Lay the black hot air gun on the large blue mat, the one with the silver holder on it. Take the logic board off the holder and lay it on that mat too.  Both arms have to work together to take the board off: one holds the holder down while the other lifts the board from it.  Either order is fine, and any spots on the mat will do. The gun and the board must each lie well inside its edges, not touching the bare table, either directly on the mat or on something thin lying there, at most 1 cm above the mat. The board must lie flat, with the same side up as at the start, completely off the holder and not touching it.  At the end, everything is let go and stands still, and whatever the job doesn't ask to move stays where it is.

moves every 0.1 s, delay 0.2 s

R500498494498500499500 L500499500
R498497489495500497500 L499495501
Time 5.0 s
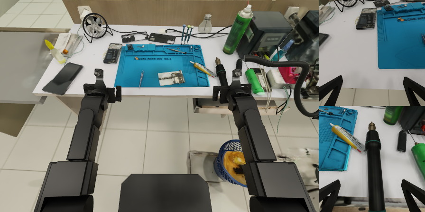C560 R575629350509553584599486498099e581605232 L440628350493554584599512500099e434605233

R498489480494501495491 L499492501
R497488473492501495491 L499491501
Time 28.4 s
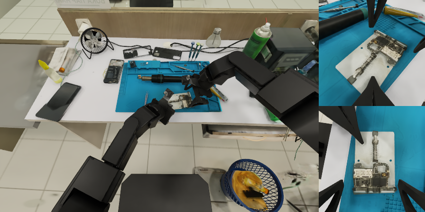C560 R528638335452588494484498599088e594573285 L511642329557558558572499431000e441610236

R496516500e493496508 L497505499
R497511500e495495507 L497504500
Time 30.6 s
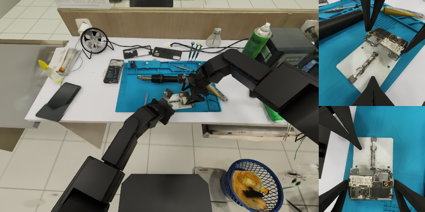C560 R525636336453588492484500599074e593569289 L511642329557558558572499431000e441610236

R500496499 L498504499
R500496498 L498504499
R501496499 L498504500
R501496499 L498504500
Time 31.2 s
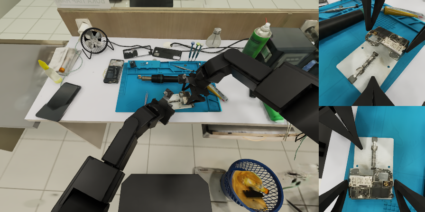C560 R526635336453588492484500599074e594569289 L511642329557558558572499431000e441610236

L498504499
L498504500
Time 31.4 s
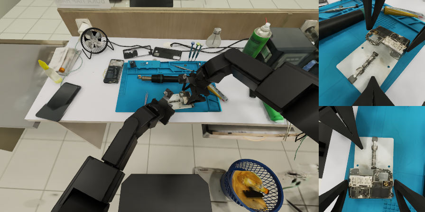C560 R526635336453588492483500599074e594569289 L511642329557558558572499431000e441610236

L498504499
L498504499
L498504499
R493500500500501500490 L497495498
R486500501500503500490 L495486498
R473501501500504501490 L488476491500500499514
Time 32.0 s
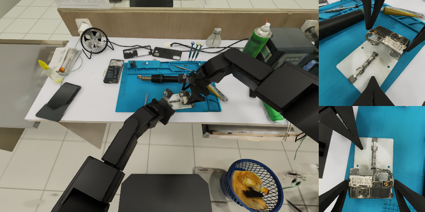C560 R525635336453588493484500599074e594569289 L511642329556559558572499431000e440610236

R462503500500504502490 L484468485502500497510
R459503496499502502490 L489468485503501496508
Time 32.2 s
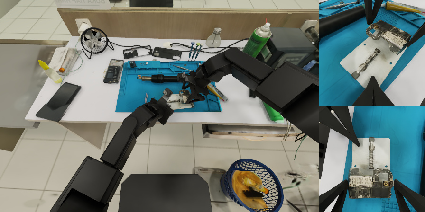C560 R525634338454589496489499599074e593569289 L507641328554563557573500431000e438610235

R461505493498502502490 L490471484503501495514
R466508495498505501490 L485473481503501496515
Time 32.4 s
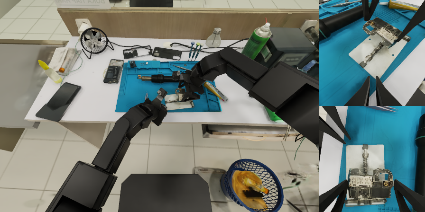C560 R517633339453588498490497599074e589570290 L502638324554563556573500431009e435609232

R462508494497505502490 L479477476503500497510
R471508491497502502490 L489482484503500497500
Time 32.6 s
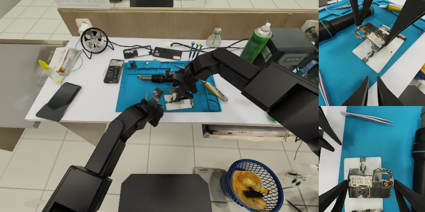C560 R512633341454589500494497600074e586572291 L498635322554562557572499431022e431609228

R472508493497503502490 L492479485503501496517
R472510496497506501490 L489476482503501495517
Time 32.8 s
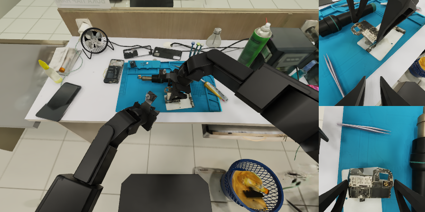C560 R505633340452588500494496600074e583573292 L492634318553563557573501432023e427608224

R463511494496506501490 L478477476502501497510
R471511491496503501490 L488483483502501497500
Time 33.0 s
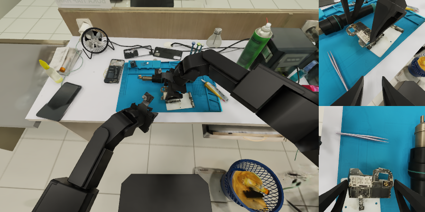C560 R503633342453588503499496600074e579574292 L490631315554561557573500431038e424607221

R472510493497504501490 L490480485503500497515
R471511497497506500490 L488478481503501496515
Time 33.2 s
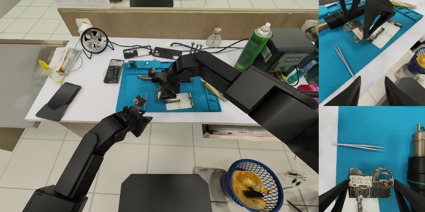C560 R495632341452588503500496600074e576575293 L484631311554563557573500431038e420605217

R465512494496505501490 L482479476502501496509
R458511492497505501490 L485482482502500497508
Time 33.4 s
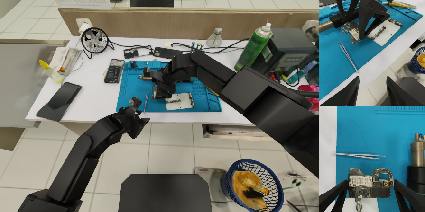C560 R492633343452588506505496600074e572576293 L481628308554562557573499431051e417603213

R460512494497507500490 L494482488503501497507
R466513493496506500490 L500483490503501496505
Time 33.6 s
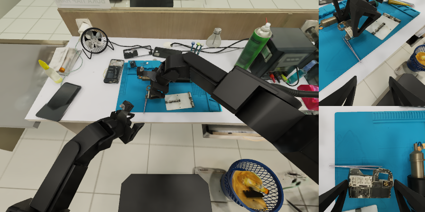C560 R484632343451587507508496600074e566576294 L475628305553563557573500432054e413601209

R470514492496504500490 L503486494502501496500
R476516495497504499490 L507488496502501496500
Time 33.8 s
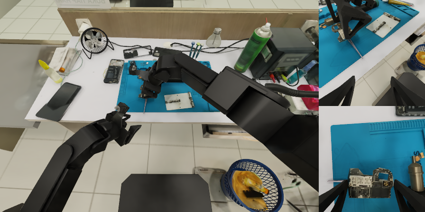C560 R477632343451587509512496599074e561577294 L473626303553562557573500432058e411600207

R480515495497504499490 L509489498502501496500
R485512494497503499490 L509489498502501497500
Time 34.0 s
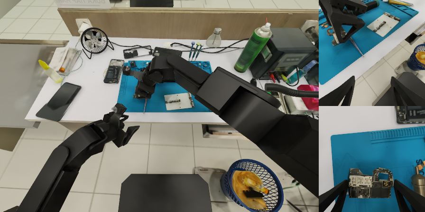C560 R473634343452587510514497599074e557577294 L473626303554562557573499432058e410599207

R489514495498502500490 L509489498502501497500
R493517495 L509489498503501497500
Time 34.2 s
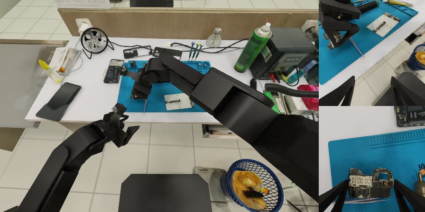C560 R470634343452587510516497599074e554577294 L473626303554562557573499432058e410599207

R494518494497501498490 L507492498502501497500
R494515493497501498490 L505496498
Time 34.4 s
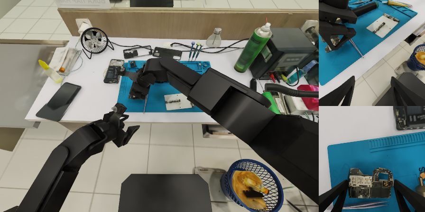C560 R469636344451586511517497598074e553577294 L474624303555560558573500431058e410599206

R493515493 L503498500
R495515494e492497502 L502499500
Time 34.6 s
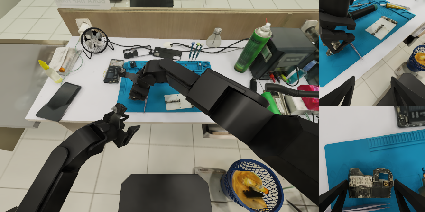C560 R469638343452587510518498598074e552577294 L474624302556560558572500431058e410599206

R497516494e493497502 L502499500
R499513497 L502499500
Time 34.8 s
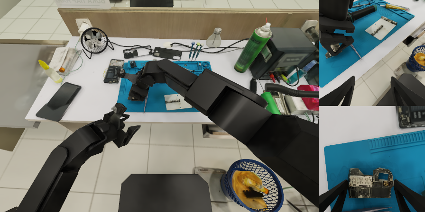C560 R467639343451587510518499598074e551577294 L474623302556560558572500431058e410599206

R499507500 L502499500
R497504499
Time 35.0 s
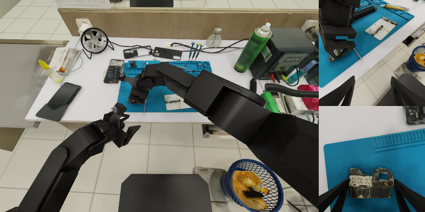C560 R468641342452587509518499598074e550576295 L474623302556559558572500431058e410599206

R495503497
R496503498
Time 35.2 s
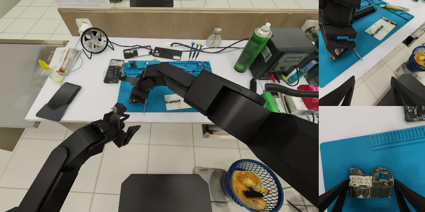C560 R468642343452587509518499598074e550576295 L474623302556559558572500431058e410599206

R496503498
R496503498
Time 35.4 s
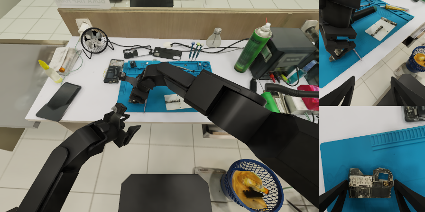C560 R468642343452587509518499598074e550576295 L475623302556559558572499431058e411599206

R496502498
R499502499
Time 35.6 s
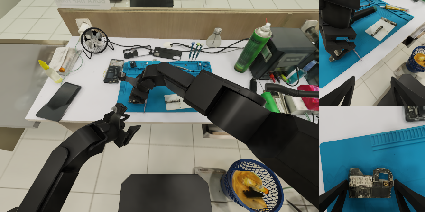C560 R467642342452587509518500598074e549576295 L475623302556559558572499431058e411599206

hold
hold
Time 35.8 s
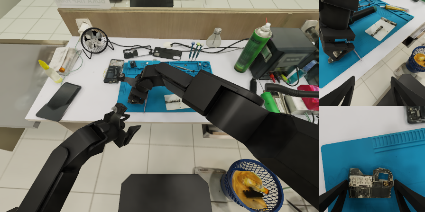C560 R467642342452587509518500598074e549576295 L475623302556559558572499431058e411599206

hold
hold
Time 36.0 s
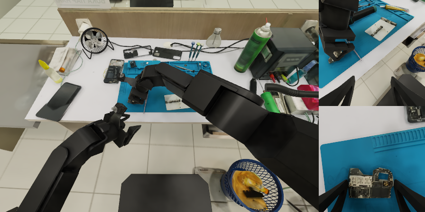C560 R467642342452588509518500598074e549576295 L475623302556559558572499431058e411599206

R500500500500500500514
R500500500500500500513
R500500500500500500510
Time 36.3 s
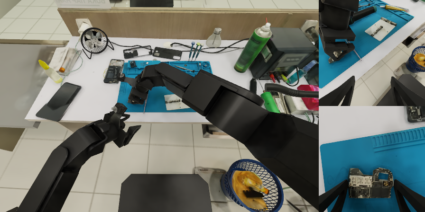C560 R467642342452588509518500598075e549576295 L475623302556559558572499431058e411599206

hold
hold
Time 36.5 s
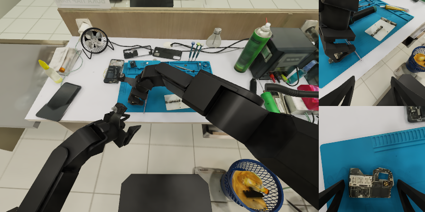C560 R467642342452588509518500598085e549576295 L475623302556559558572499431058e411599206

hold
R500493500
R500486500
R498471498
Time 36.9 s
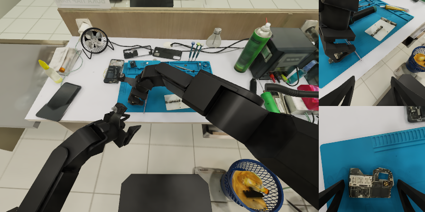C560 R468643342454588509518500598085e549576295 L475623302556559558572499431058e411599206

R495457496501500503500
R499455491502500504500
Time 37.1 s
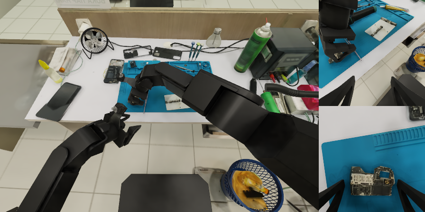C560 R467639341455589508518501598085e550576295 L475623302556559558572499431058e411599206

R501459484502499504500
R500472481500499504500
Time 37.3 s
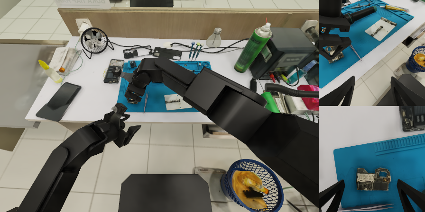C560 R466629341455589509519499598085e552577294 L475623302556559558572499431058e411599206

R499483482499499503500
R501493489
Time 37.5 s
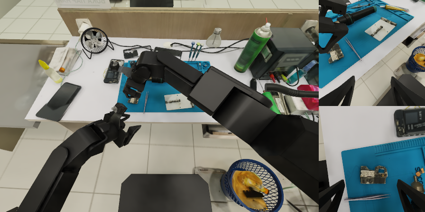C560 R466623338454588510518498598085e554578294 L475623302556559558572499431058e411599206

R503499494e509502498
R505504495e509502499
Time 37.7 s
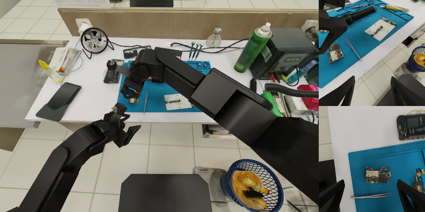C560 R465620337453588510517498599085e555578293 L475623302556559558572499431058e411599206

R507505496
R505501497
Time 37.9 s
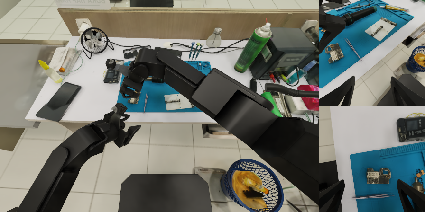C560 R466621336453588509518499598085e555578293 L475623302556559558572499431058e411599206

R503500497
R503501498
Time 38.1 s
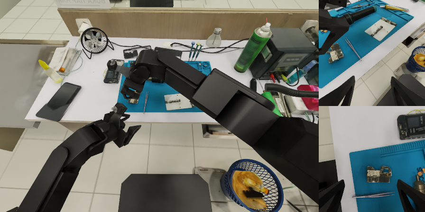C560 R466621336453588509518499598085e556578293 L475623302556559558572499431058e411599206

R502502498
R501502497
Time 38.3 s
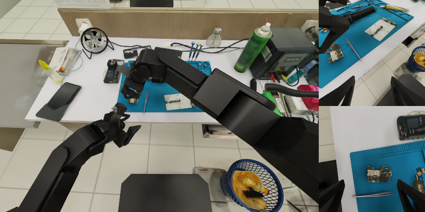C560 R466620336453588509518499598085e557578293 L475623302556559558572499431058e411599206

R500503498
R500503498
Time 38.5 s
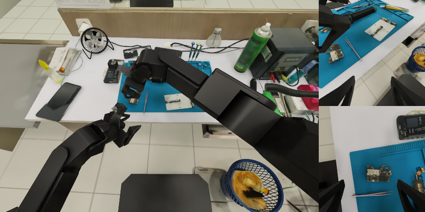C560 R467620336452587509518499598085e557578293 L475623302556559558572499431058e411599206

R501503499
R501502499
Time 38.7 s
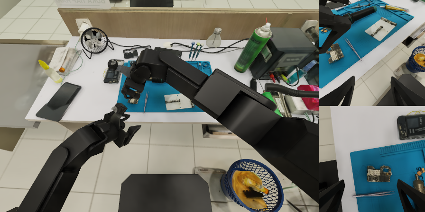C560 R466620336452587509518499598085e557579293 L475623302556559558572499431058e411599206

hold
hold
